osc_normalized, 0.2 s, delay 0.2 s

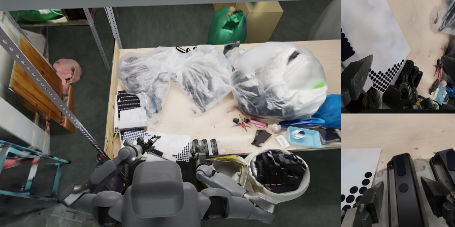R 445 -243 17, 81 2 -58, 3 -100 0, 52. L 428 33 165, 53 -52 -67, 47 -47 75, 87. Camera -85 -31 1395, 51 -2 -86, -3 -100 0

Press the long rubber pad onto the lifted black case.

[-0.052, -0.071, 0.216, 0.000, 0.002, 0.010, -0.40, 0.000, 0.000, 0.000, 0.000, 0.000, 0.000, -1.00]
